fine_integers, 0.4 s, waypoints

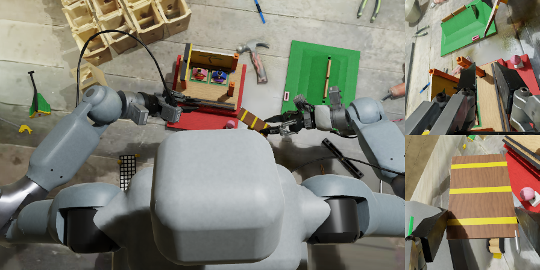R 261 -183 218, -2 92 -40, 57 -32 -75, 73. L 316 25 303, 12 -81 -57, -82 24 -52, 20. Camera 13 18 1544, 17 -1 -99, -3 -100 0
26076,-18334,21833,-19084,-6139,-3786,7280,31551,2466,30266,12455,-21861,12276,1963

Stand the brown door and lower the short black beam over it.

28114,-16600,24597,-19296,-5009,-3124,3150,29697,-5757,30621,10003,-25385,11304,1870
